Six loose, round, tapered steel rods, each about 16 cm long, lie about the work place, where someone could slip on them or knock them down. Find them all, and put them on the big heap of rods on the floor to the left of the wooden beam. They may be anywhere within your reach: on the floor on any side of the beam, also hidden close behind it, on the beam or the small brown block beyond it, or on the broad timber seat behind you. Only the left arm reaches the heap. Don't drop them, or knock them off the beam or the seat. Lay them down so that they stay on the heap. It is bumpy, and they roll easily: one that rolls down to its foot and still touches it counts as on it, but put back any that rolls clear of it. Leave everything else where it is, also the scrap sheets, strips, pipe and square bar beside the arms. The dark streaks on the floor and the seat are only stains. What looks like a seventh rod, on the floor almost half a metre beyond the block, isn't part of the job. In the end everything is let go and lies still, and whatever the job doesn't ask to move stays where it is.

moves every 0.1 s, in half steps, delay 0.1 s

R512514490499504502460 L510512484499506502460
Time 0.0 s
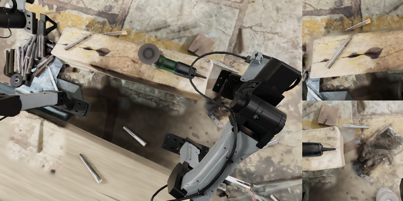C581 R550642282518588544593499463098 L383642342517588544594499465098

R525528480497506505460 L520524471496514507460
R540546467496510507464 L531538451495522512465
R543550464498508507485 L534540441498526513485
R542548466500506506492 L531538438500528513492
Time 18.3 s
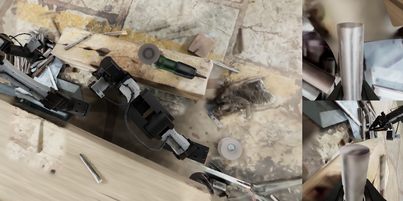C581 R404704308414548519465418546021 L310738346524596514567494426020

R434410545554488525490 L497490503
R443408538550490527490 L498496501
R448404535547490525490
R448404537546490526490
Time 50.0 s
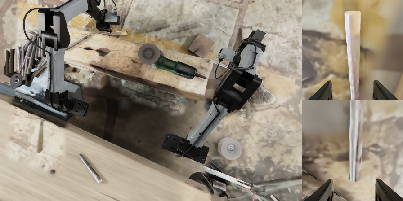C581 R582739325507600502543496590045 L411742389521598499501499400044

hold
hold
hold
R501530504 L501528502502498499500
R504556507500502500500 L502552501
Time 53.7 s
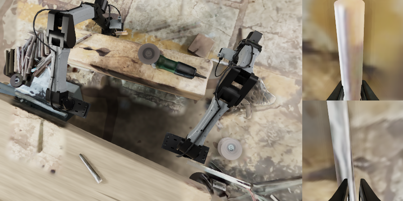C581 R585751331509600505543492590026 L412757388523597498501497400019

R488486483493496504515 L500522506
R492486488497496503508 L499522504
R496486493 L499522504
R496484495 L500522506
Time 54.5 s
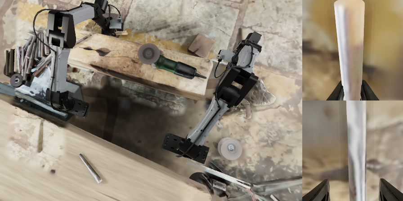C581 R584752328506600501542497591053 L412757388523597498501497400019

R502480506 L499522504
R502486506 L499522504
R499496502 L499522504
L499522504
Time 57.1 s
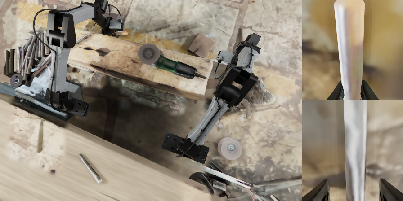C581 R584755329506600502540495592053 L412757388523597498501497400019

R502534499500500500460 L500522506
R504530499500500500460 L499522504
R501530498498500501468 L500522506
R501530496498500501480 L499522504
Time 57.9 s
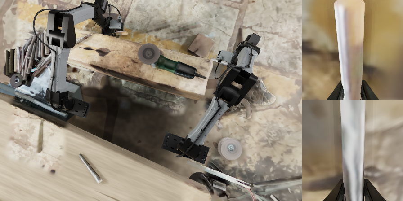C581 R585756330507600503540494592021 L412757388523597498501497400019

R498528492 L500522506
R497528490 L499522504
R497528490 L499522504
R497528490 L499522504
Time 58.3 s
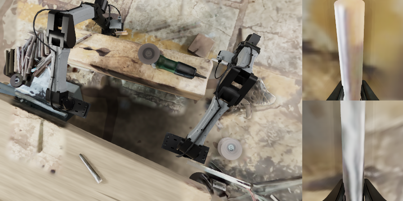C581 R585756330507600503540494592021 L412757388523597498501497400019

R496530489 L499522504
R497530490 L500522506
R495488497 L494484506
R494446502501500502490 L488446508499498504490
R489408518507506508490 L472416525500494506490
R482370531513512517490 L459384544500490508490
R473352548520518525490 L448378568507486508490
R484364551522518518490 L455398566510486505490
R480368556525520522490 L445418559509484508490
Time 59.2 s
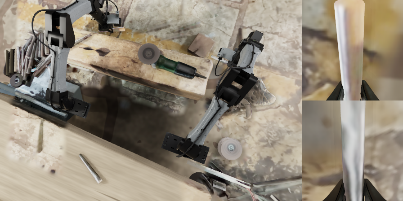C581 R582749332499600504544497590021 L409748392520598497504496400019

R462376553525522528490 L434438543504482511490
R449372559527524534490 L427438549502478512490
R449388553524522532490 L431448548504478511490
R440392550520520532490 L420448541504476511490
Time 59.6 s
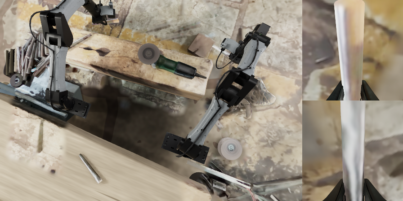C581 R579739338489598514553494585021 L401742400517599500511498401019

R427396549520520532490 L413448529502476512490
R415398551519518534490 L410444527504474511490
R405394552519516534490 L406438527505474511490
R402380555520514532490 L401436524507472510490
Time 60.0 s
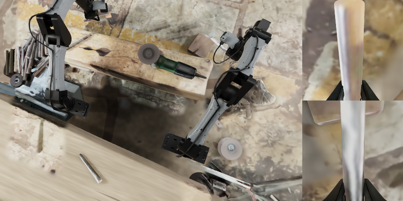C581 R572734343477596519561499579021 L390738404513599501521499402019

R429384547522512523490 L428444518507478508490
R432378546522512523490 L431440519509480508490
R431374548523512522490 L427430520511478507490
R422372553524512524490 L414418520513476509490
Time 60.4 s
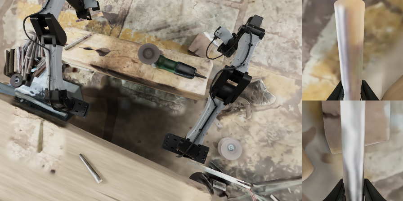C581 R561729346468592521565505576021 L379737404509600500531497405019

R409372553522510525490 L404410521516474510490
R427382547523508520490 L422410524517478509490
R425382548523508520490 L420400520517478509490
R424380546522510523490 L420392520519478509490
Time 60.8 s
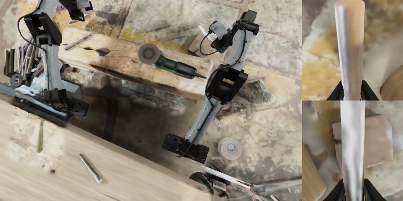C581 R551724350462589524568509573021 L368737403507600499541496409019

R420376547522510525490 L413386518519476509490
R408370549523508527490 L401386511520472511490
R425378542523506520490 L420396512520478511490
R421376543523506522490 L419400508518476511490
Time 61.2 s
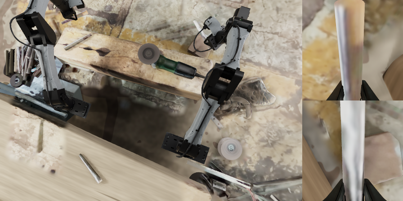C581 R542719353456586526571515569021 L358732402505600500550498413019

R420376541522506523490 L421400514520478511490
R413372543522508525490 L409400511520474511490
R430380538521506521490 L426406510520480511490
R422374538522504523490 L416402505519476513490
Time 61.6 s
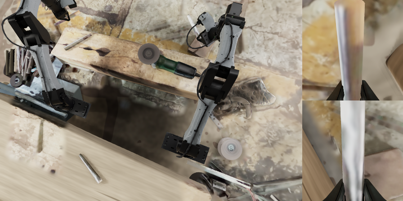C581 R532715356452583528572520567021 L348730400504600501557498418019

R418372540524504524490 L415400501519476513490
R438378538525504520490 L434406510521482513490
R426368539525504522490 L423406502519480513490
R416364540524504524490 L413406497521476513490
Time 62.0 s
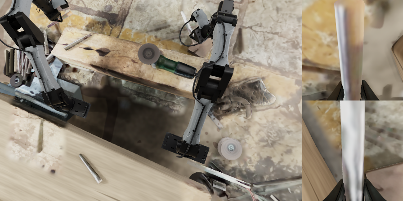C581 R524712358448580528573525564021 L339727397502600501565499424019

R431374534523502522490 L428410503521480513490
R423372534523500522490 L420410497519478515490
R414366534522502525490 L411408498522476516490
R433370533523502522490 L430412505521482514490
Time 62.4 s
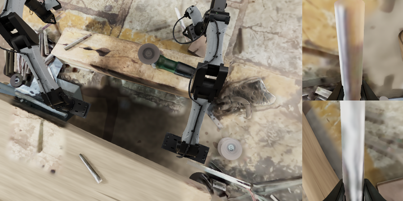C581 R515709360444577529573530562021 L330726393501600501571500430019

R421362537526502523490 L420410497521478514490
R441364533529500518490 L437414507521484514490
R457366532530500516490 L453416510519488515490
R447362531529498518490 L444416507519486515490
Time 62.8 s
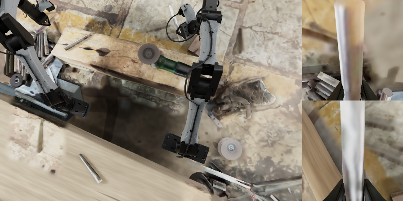C581 R507707362440575528573535559021 L323724390499600502576502435019

R426360533526500523490 L425414496519480515490
R432364531527498521490 L428414497519480515490
R439372527527496519490 L437414500519484515490
R430366525527496519490 L430414496520482517490
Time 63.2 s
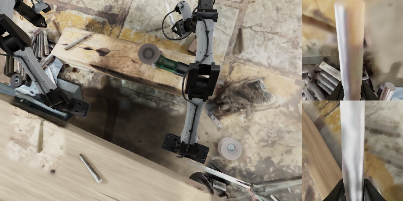C581 R501705363438573529572539557021 L317724387499600502580502440019

R449368526529498518490 L447418504519486515490
R435366528527498521490 L434416497520482517490
R443368526527496519490 L440418502520484517490
R424362525525496522490 L424416490520480517490
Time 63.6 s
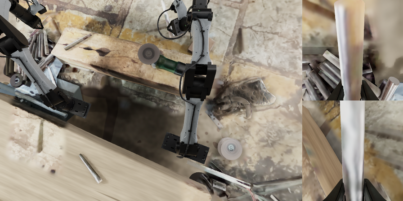C581 R496703364436571529572542555021 L313724385498600502583503444019

R436366524527496521490 L434416497520484517490
R420374520522496525490 L422416490520480519490
R412376519518498526490 L414418484520476519490
R427378520522498523490 L426418491518480519490
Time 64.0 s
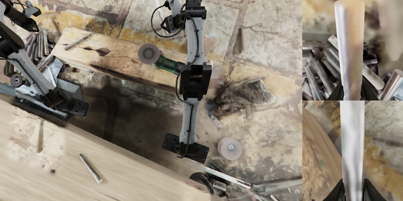C581 R489699366434569529571546554021 L306723381497600503586504450019

R416374519520496525490 L416418486518478519490
R407376518519496528490 L408420480519476521490
R399376518518498530490 L403420475521474521490
R389388513512496532490 L393422466521472521490
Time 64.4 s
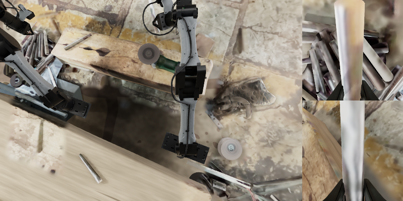C581 R479694367430566529569550552021 L298723376496600503591505458019

R383396508510496533490 L389422465522470523490
R386396510510496533490 L390422469522470523490
R389406505506496534490 L393424470522472523490
R392410502504498532490 L393428470520472523490
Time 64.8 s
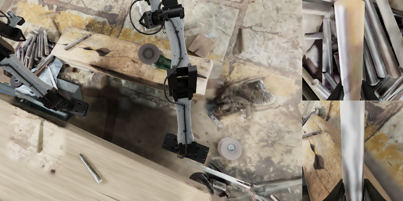C581 R464690366425561526565559548021 L285724367494600505595508471019

R394412501504498532490 L395432471520472523490
R393414497504496532490 L394438469520470523490
R389416494502496533490 L392446468520470523490
R391416493502496533490 L393452470520472523490
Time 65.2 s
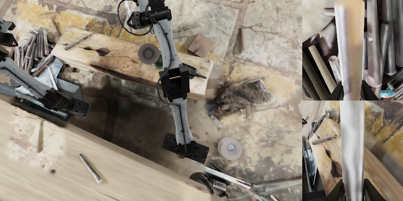C581 R450689364421557522561568541021 L274724360490599507598511484019

R392414487502496533490 L394466468517472522490
R392414483502496535490 L394478469517472522490
R396414482502494535490 L397490471517472520490
R398418473498494534490 L403506477517474520490
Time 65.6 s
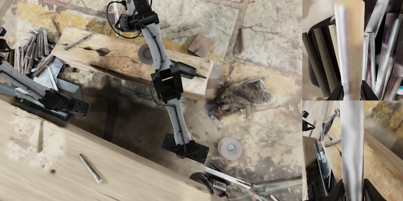C581 R436690360417553518556577531021 L263725352486599508599514497019

R397404471500494535490 L407512484517476520490
R401408470500494535490 L414512491517480520490
R401408463498494534490 L428506503517486520490
R400396461498494536490 L439498512515490521490
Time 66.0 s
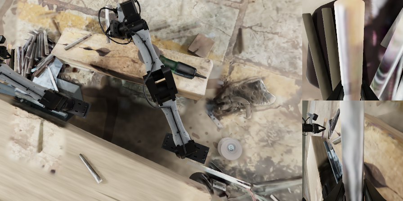C581 R423694354414550511551584519021 L256735346485599508599515506019

R403390463501494537490 L447490518515492521490
R404388458501494537490 L453478518514494519490
R406384458501494537490 L460474514512494517490
R429374474511494534490 L466472511508494514490
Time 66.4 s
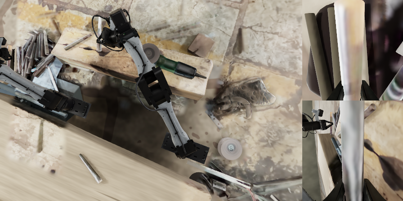C581 R411699347411546505546589505021 L253738346482598510598517508019

R453364489520494532490 L467470508508494514490
R453364491521494533490 L465468509508494514490
R460368493522494531490 L465468509508494514490
R454374485518494530490 L469470507508496512490
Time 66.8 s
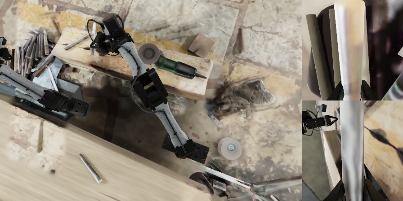C581 R404699342409542502542591498021 L253739347481598511598518509019

R447376478516492531490 L473470506505496511490
R443378471516490531490 L478472503505498509490
R443378469516490531490 L484474503504498507490
R451380475518490530490 L487476506502500506490
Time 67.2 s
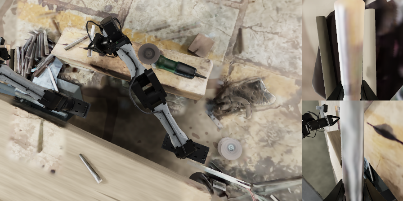C581 R400700340408540501539591491021 L251738347478597512597520511019

R459380483519492530490 L491476505
R465378490523494528490 L494478506
R467380493523494528490 L495480504
R465380490523494527490 L497482503
